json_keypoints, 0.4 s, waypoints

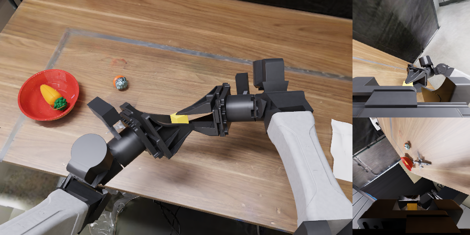R 436 52 193, -6 94 -34, -56 -32 -77, 22. L 422 54 191, 83 -56 5, -47 -63 61, 62. Camera 155 3 751, 45 10 -89, 22 -98 0
{"right": {"points": [443.8, -61.0, 233.2, 447.8, 58.3, 208.8, 424.3, 45.0, 176.3]}, "left": {"points": [323.3, 121.0, 185.1, 403.0, 27.5, 216.7, 441.7, 79.5, 166.2]}}

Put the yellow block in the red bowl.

{"right": {"points": [443.0, -60.7, 235.2, 441.4, 55.6, 203.4, 429.0, 48.5, 186.0]}, "left": {"points": [325.6, 121.8, 183.8, 408.4, 30.7, 214.2, 445.4, 84.6, 164.9]}}
